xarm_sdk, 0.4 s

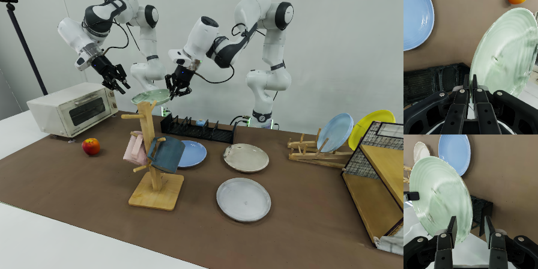R 455 -258 267, -4 65 -76, 3 -75 -66, 39. L 432 -36 242, -1 -51 -86, 3 -86 51, 5. Camera 1190 318 529, -83 -23 -51, -27 96 0
right.set_servo_cartesian([455.3, -257.9, 266.8, -139.1, 0.9, 2.8])
right.set_gripper_position(377)
left.set_servo_cartesian([432.1, -36.1, 241.8, 149.1, 1.6, 1.3])
left.set_gripper_position(53)

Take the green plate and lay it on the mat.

right.set_servo_cartesian([448.8, -246.9, 256.4, -137.3, 0.0, 2.5])
right.set_gripper_position(373)
left.set_servo_cartesian([441.1, -32.0, 236.7, 147.3, 0.0, 2.7])
left.set_gripper_position(0)
